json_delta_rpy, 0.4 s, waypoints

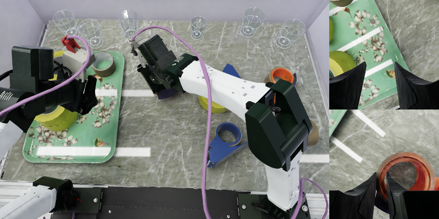R 375 65 82, 46 41 -79, 66 -76 -1, 15. L 269 237 182, 58 -30 -76, -45 -90 1, 46. Camera -1 2 731, 40 3 -92, 3 -100 -2

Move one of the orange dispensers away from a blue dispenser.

{"right": {"position": {"x": 16.5, "y": -0.2, "z": -2.8}, "rotation": {"roll": 3.5, "pitch": -4.7, "yaw": 24.1}, "grip": 0.00}, "left": {"position": {"x": 0.0, "y": -0.1, "z": 0.0}, "rotation": {"roll": -0.1, "pitch": 0.0, "yaw": -0.1}}}
